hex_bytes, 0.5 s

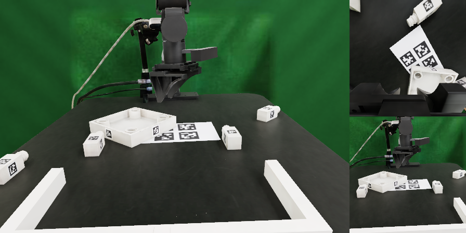R -34 171 701, 5 100 -2, -54 1 -84, 48. Camera 251, -1 31 95, 100 3 0

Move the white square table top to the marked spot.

76285E8317E880B8EA590
